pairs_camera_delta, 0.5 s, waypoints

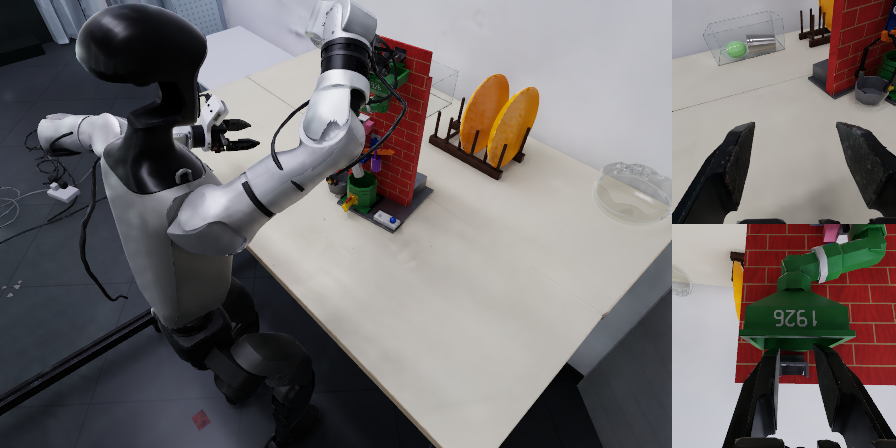R 76 -261 737, 48 2 88, -78 -45 43, 23. L -192 -205 982, 85 -15 50, 44 73 -52, 60. Camera 683, 0 -70 -72

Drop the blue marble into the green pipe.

R: position x=-10 y=+1 z=-17 rotation rx=+0.1 ry=+0.2 rz=+0.2 grip=+1 | L: position x=+0 y=+0 z=+0 rotation rx=-0.2 ry=+0.1 rz=+0.2 grip=+1
